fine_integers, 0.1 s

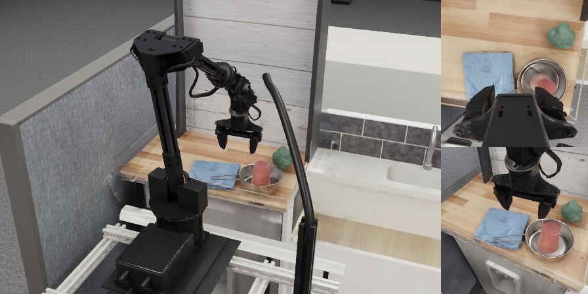R 246 -18 99, 27 9 -96, 16 -99 -5, 56. Camera -762 -407 678, 81 34 -48, 39 -92 0
24649,-1838,9917,-30327,-2331,-4332,5559

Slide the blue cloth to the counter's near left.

24984,1005,9731,-30896,-1688,-2334,5558
